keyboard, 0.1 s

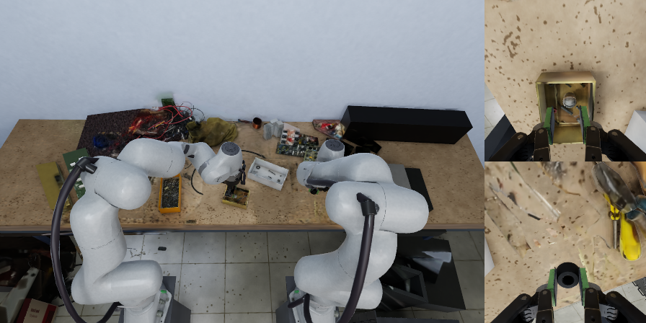R 353 1178 601, 1 100 -3, 91 -2 -41, 31. L -31 1192 596, 0 100 -1, 26 1 97, 36. Camera 1262, 1 84 54, 100 -1 0

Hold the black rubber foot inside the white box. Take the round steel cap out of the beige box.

R> x31 L> x1
